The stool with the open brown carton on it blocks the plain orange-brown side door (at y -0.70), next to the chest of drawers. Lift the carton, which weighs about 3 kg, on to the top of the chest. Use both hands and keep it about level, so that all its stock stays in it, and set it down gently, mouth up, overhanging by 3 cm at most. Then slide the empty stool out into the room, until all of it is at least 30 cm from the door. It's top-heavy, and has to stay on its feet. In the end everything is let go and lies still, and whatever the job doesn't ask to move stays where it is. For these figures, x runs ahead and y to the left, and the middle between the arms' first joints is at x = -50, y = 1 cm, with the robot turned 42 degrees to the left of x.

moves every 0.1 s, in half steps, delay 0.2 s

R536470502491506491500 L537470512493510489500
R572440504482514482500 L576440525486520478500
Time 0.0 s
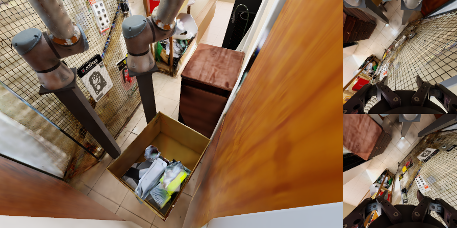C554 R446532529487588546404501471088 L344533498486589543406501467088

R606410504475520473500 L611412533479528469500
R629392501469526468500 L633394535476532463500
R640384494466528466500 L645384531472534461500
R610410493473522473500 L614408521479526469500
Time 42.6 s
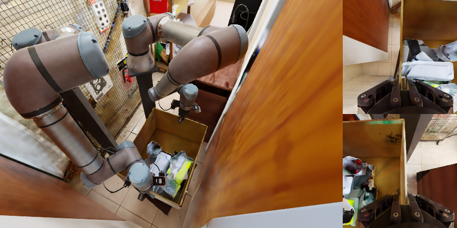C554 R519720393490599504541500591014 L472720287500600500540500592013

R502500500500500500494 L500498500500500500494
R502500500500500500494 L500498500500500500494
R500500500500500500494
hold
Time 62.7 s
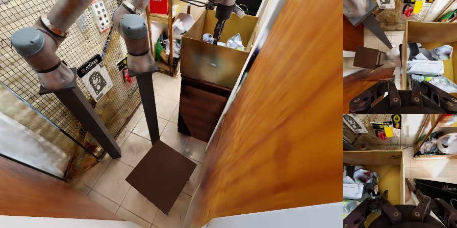C554 R604608567491599505543500590087 L563609451500600500543500590044

R490492503 L497486492
R494498501 L498492496
L500494496
hold
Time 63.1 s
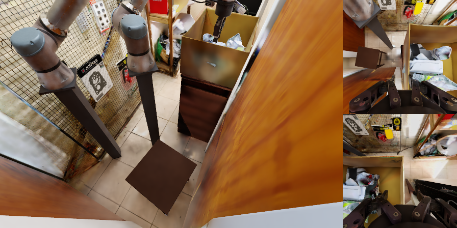C554 R601604568490599505543500590088 L562605448500600500543500590044

hold
hold
hold
hold
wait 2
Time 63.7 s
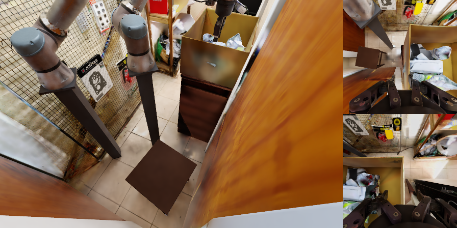C554 R600604568490599505543500590088 L562604448500600500543500590044

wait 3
L501516490
L509552461
L516608413504500502500
L517676355506498505500
L513656373506498503500
L501704331508498503500
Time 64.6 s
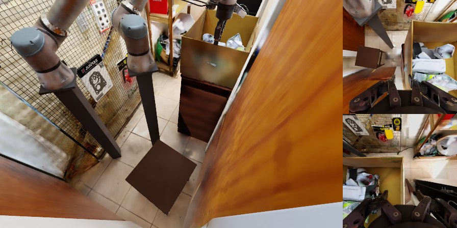C554 R600604568490599505543500590088 L563610444500600500543500590044

L495658371506500503500
L476708326508500503500
L475662364506500503500
L448718319510498503500
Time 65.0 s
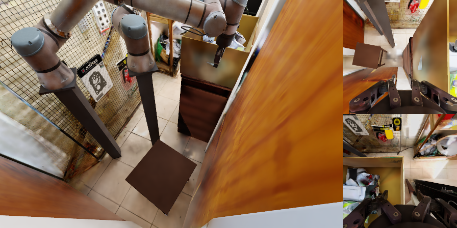C554 R600604568490599505543500590088 L564633424499600503543498590044

L454670360508498501500
L418720321510498501500
L429670363508500501500
L389714332510500501500
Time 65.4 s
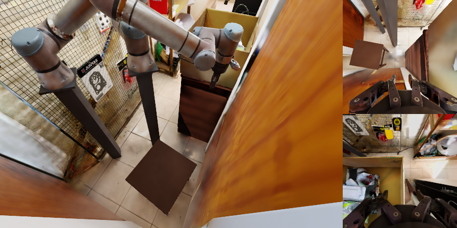C554 R600604568490599505543500590088 L560654406498600506542495590044

L408664373508500501500
L366698350510500499500
L392650389508500499500
L351676374510498497500
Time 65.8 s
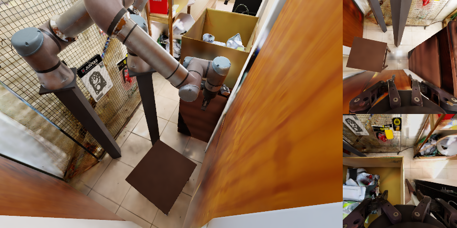C554 R600604568490599505543500590088 L549677388498600510542492590044

L321686375510498497500
L348648402508498497500
L331646410510500497500
L333630426509500495500
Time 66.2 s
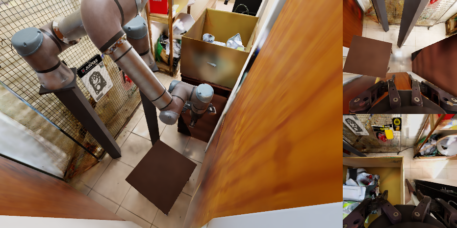C554 R600604568490599505543500590088 L533698372498599513542488590044

L342614441509500495500
L370588457506500497500
L410558476
L445534488
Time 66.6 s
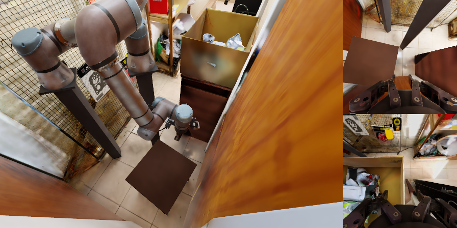C554 R600604568490599505543500590088 L514714363500599517541485590044

L470518495
L484508498
L494504499
hold
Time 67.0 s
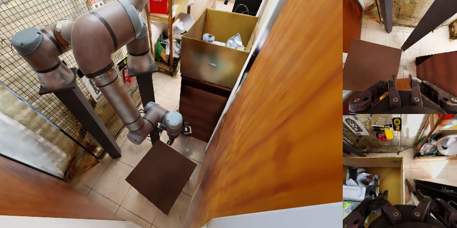C554 R600604568490599505543500590088 L505719360501598518541483590044

L504498500
L506498501
L506496501
L504496500
L504498500
hold
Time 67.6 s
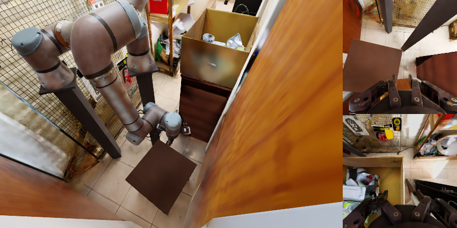C554 R600604568490599505543500590088 L504720360501598519541483589044

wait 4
L505504493
L521520474496502496500
L543546445493504493500
L564578413489508489500
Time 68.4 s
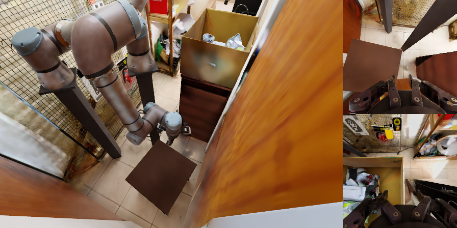C554 R600604568490599505543500590088 L505720360501598518541483590044

L586608379483510486500
L600632350478512481500
L606652329474514479500
L602666316472516477500
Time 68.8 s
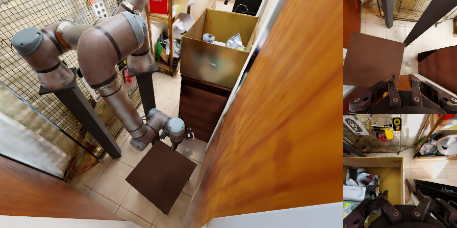C554 R600604568490599505543500590088 L513727351505599514543485589044

L573632357478514483500
L563634358478514481500
L550634361476516481500
L541638356474518479500
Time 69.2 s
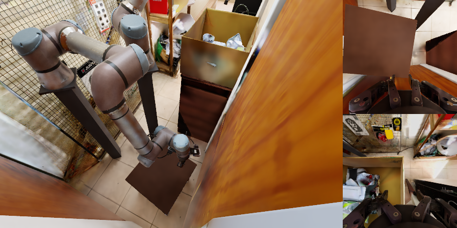C554 R600604568490599505543500590088 L525745331515599503547490588044

L528638358472518479500
L515626371474518481500
L503610390476516483500
L494588413480514486500
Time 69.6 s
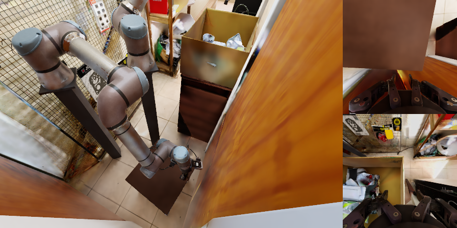C554 R600604568490599505543500590088 L531760314523597491552495585044

L491564439485510488500
L490542463491506493500
L492526479494504495500
L493516489
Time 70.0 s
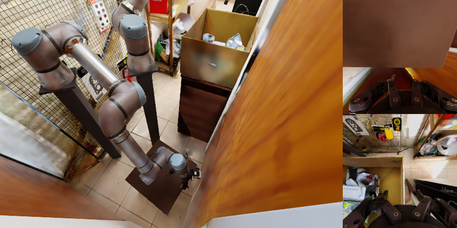C554 R600604568490599505543500590088 L532771302528594481557499582044

L494512495
L494508497
L494508499
L494506501
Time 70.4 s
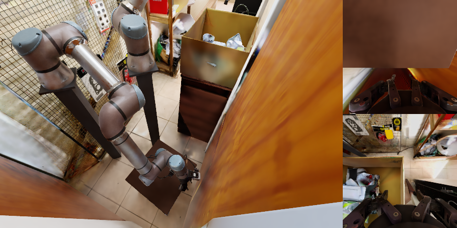C554 R600604568490599505543500590088 L532773300530593479558500582044

L496504502
hold
hold
hold
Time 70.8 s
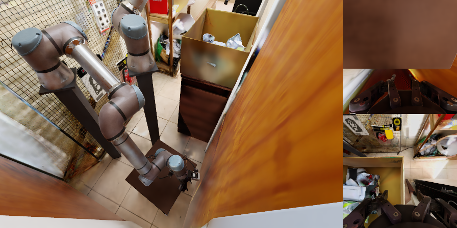C554 R600604568490599505543500590088 L531774300530593479558500582044

hold
hold
hold
hold
L502498498
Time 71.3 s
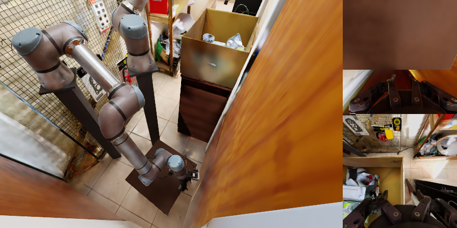C554 R600604568490599505543500590088 L531774300529593479558500582044

L502510500502500502500
L502522500503500506500
L500534502505500509500
L497540506507500509500
L495540507505500507500
L493538507504500504500
L489528511
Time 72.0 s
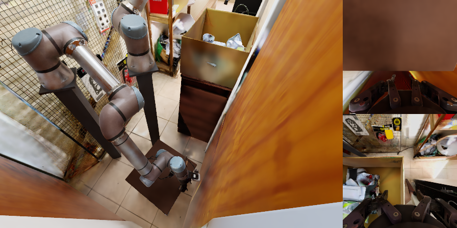C554 R600604568490599505543500590088 L531778300526595481558500582044

L487520511504500504500
L480512514505500507500
L478508514507500509500
L470504517511500513500
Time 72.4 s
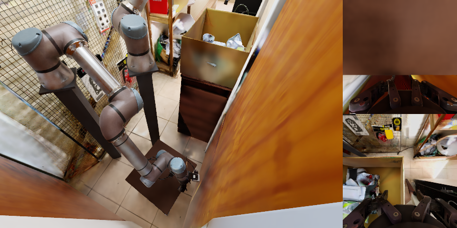C554 R600604568490599505543500590088 L530781301525595482558500582044

L463502520512500517500
L455502521516500522500
L464502518512500517500
L462502518512500517500
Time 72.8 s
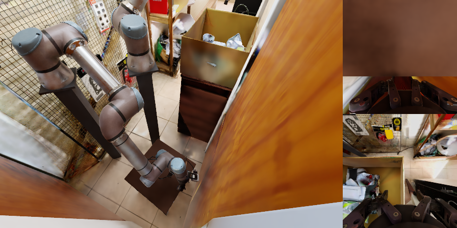C554 R600604568490599505543500590088 L527781303521597486558500582044

L459502519512500517500
L455502521512500517500
L453502523514500520500
L451502523514500520500
